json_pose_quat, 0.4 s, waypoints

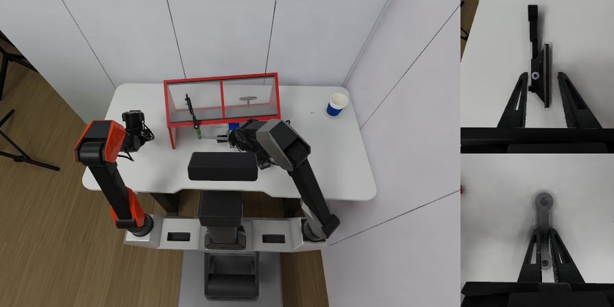R 255 -163 12, 8 -49 -87, -98 -18 1, 10. L 375 404 29, 66 40 -63, 28 -91 -29, 37. Camera -194 -37 892, 48 3 -87, 4 -100 -2
{"right": {"position": [0.255, -0.163, 0.012], "rotation": [0.166, 0.743, -0.619, 0.195], "gripper": 0.010}, "left": {"position": [0.375, 0.404, 0.029], "rotation": [0.192, -0.900, -0.075, -0.384], "gripper": 0.037}}

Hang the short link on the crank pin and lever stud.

{"right": {"position": [0.256, -0.159, 0.037], "rotation": [0.161, 0.741, -0.619, 0.203], "gripper": 0.000}}
